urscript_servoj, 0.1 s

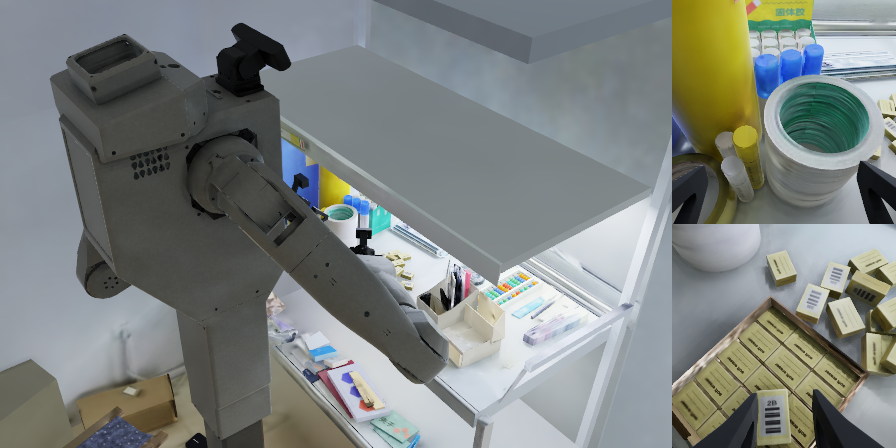R joints -32 -46 77 112 -55 -30 -20, 440 17 54, 46 55 -69, 77 -64 1, 32. L joints -32 3 2 -126 4 27 1, 435 243 128, 92 -1 -39, 0 -100 1, 89. Camera -546 -1255 1308, 47 68 -56, 82 -58 0
servoj([-0.5520, -0.8056, 1.3397, 1.9632, -0.9612, -0.5159, -0.3448]) # right
rq_move(163) # right
servoj([-0.5561, 0.0579, 0.0368, -2.1952, 0.0745, 0.4725, 0.0141]) # left
rq_move(2) # left

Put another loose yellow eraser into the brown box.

servoj([-0.5002, -0.8491, 1.3030, 1.9737, -0.9642, -0.4006, -0.3929]) # right
rq_move(139) # right
